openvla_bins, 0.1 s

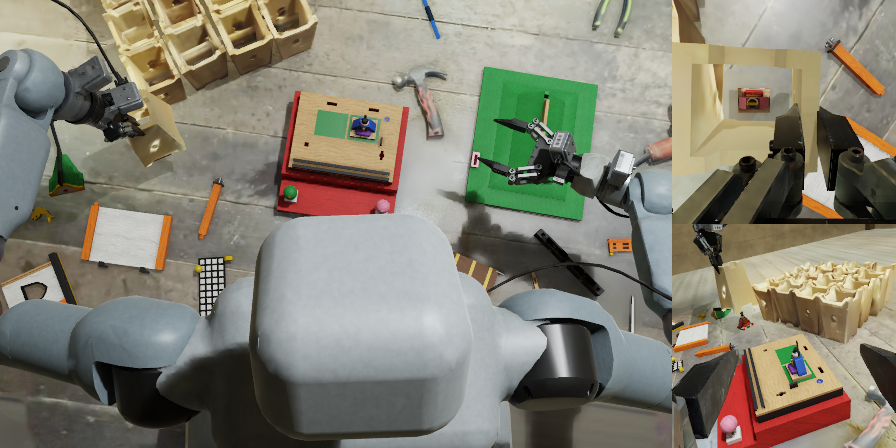R 276 -151 1292, -90 -36 26, 42 -88 24, 80. L -367 -175 1353, 31 12 94, 42 87 -25, 9. Camera 1544, 0 -17 -99

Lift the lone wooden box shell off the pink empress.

128 128 128 128 128 128 201 141 127 131 129 133 129 0
